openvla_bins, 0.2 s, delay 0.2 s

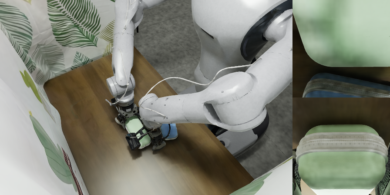R -67 126 959, 14 74 66, 88 -39 26, 83. L 27 183 918, 1 57 82, -46 -73 51, 120. Camera 873, -1 -57 -82

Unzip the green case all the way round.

128 128 128 128 128 128 128 134 137 121 128 128 128 255
